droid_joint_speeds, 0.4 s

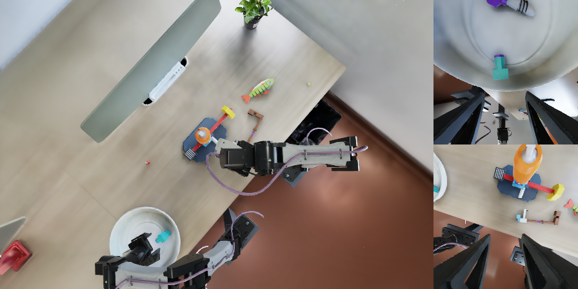R joints 43 84 90 -81 2 25, 218 -23 259, 21 15 -96, 31 -95 -8, 48. L joints 45 116 94 -84 10 -26, 244 428 113, -8 -31 -95, 95 -30 2, 62. Camera 240 50 1176, 7 -7 -100, -75 -66 0

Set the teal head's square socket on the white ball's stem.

[-0.01, -0.01, -0.01, 0.00, -0.01, -0.01, 0.46, 0.04, 0.05, -0.09, 0.11, 0.01, -0.04, 0.31]
